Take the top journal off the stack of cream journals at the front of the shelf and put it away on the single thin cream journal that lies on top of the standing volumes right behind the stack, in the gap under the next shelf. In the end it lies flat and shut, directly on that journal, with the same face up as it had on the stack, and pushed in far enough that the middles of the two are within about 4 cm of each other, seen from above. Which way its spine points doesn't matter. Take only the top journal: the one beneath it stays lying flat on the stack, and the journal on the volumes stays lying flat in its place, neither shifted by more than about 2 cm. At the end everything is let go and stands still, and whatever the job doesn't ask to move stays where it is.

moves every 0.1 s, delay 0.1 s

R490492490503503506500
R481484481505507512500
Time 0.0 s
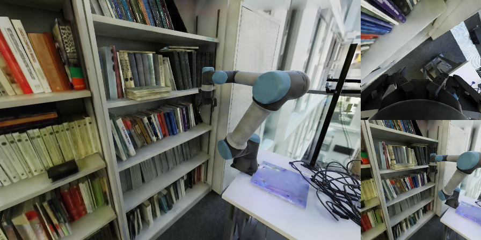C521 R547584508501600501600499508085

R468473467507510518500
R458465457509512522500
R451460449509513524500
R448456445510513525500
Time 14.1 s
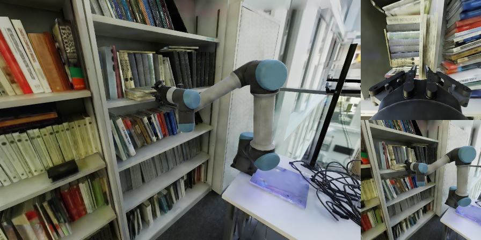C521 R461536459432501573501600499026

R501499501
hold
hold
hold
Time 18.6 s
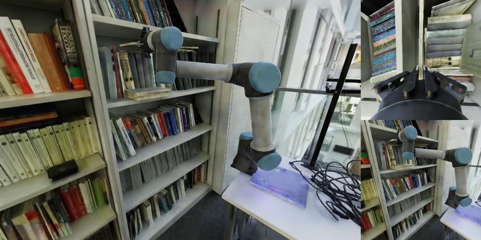C521 R450477456443496582498600503010

hold
R496501505
R492501510
R488501514
R486501517
R484500519
R486500517
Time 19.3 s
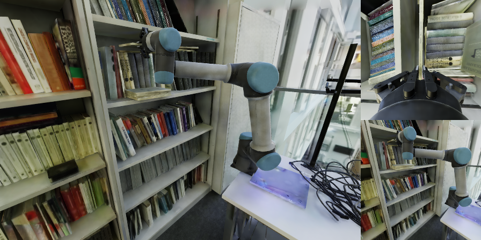C521 R448478459443496582498600503010

R486500517
R485500517
R485500518
R484500519
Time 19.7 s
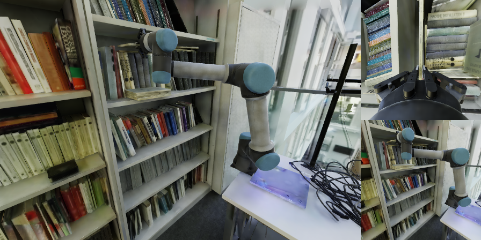C521 R445478462443496582498600503010

R483500520
R483500521
R483501521
R484501519
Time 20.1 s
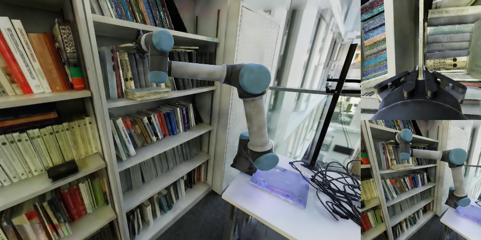C521 R441478467443496582498600503010

R484500518
R484500518
R484500519
R484500520
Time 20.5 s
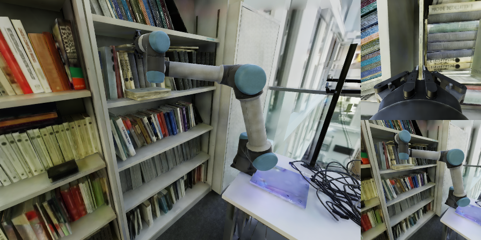C521 R437478471443496582498600503010

R483500520
R484500520
R484500519
R486500518
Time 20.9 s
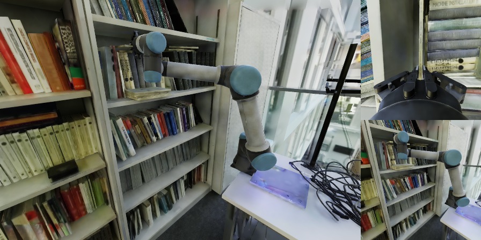C521 R433478475443496582498600503010

R488500515
R489501513
R490502512
R491502512
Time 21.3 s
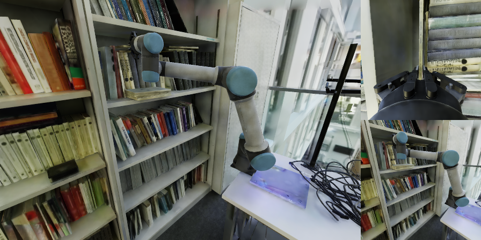C521 R430478478443496582498600503010

R491502511
R492502511
R492502510499500499490
R493502510
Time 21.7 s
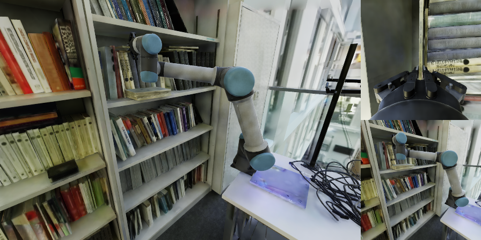C521 R428479481443497582498600503010

R494502509
R494502508
R495501507
R495501507
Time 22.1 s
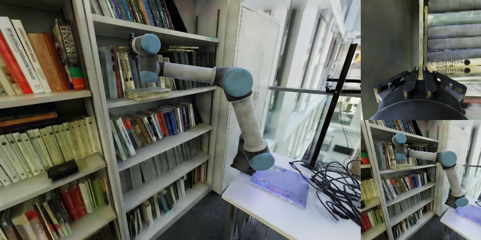C521 R427479482443498582499600502010

R495501506
R496501505
R497501505
R497501505
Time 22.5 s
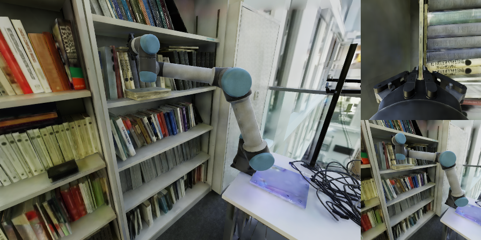C521 R426480483443498582499600502010

R497500505
R497500505
R497500505
R497501505
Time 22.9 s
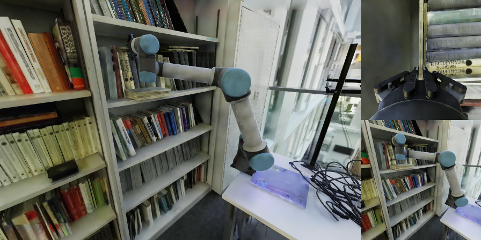C521 R425480484443498582499600502010

R497501505
R497501505
R497501505
R497501505
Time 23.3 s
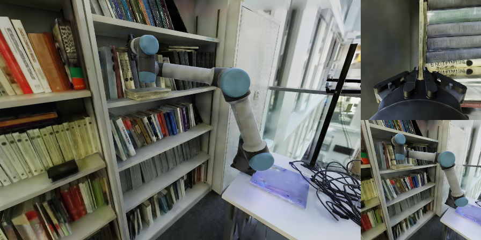C521 R425480485443498582499600502010

R497500505
R498500504
R498500503
R499500503
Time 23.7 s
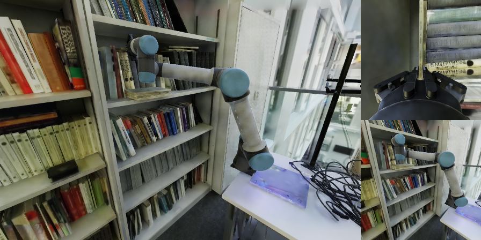C521 R424480485443498582499600502010

R499500502
R499500502
hold
hold
R500499500499500500517
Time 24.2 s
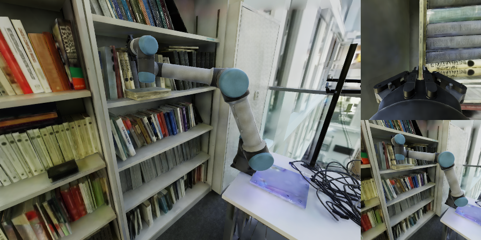C521 R424480486443498582499600502010

R500500500499500500517
R500500500499500500517
R501500500499500500517
R501499500500500500510
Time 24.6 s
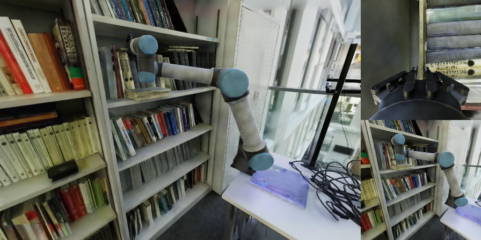C521 R424480486443498582499600501023

hold
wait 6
R503501495
R507501491
R511501486
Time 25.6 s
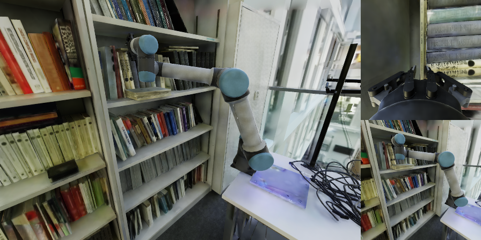C521 R424480486443498582499600501028

R514501483
R515500481
R516500480
R512500484
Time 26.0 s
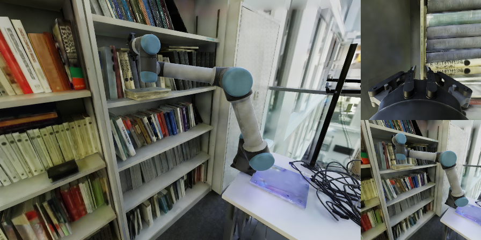C521 R427480483443498582499600502028

R518491477
R524482470
R532473461
R538466454
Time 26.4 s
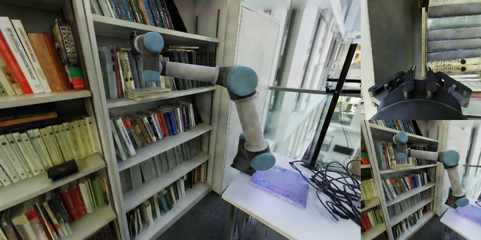C521 R432478478443498582499600502028

R538466455
R535468458
R526476469
R517484480
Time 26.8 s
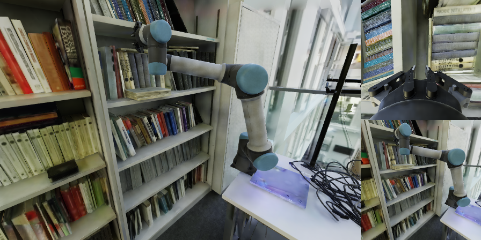C521 R440470467443498582499600502028

R510491488
R505495493
R502497496
R501498497
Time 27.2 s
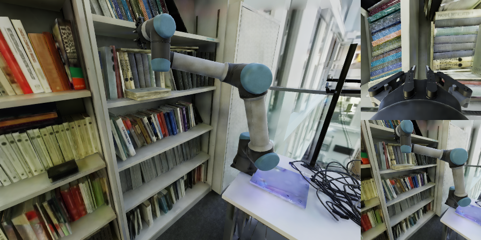C521 R443467464443498582499600502028

R501498498
hold
hold
hold
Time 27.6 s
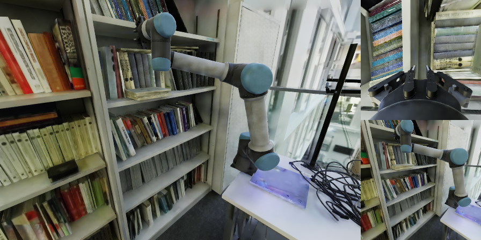C521 R444467463443498582499600501028

hold
hold
hold
hold
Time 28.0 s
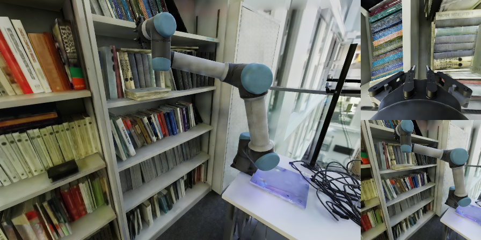C521 R444467463443498582499600501028

hold
hold
hold
hold
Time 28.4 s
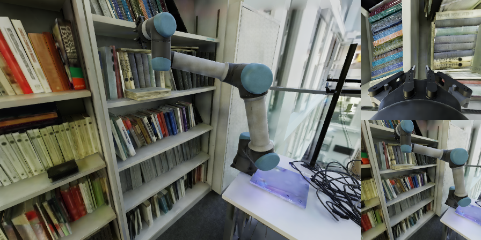C521 R444467463443498582499600501028

hold
hold
hold
hold
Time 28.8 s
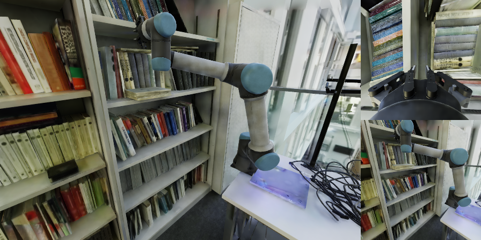C521 R444467463443498582499600501028

done
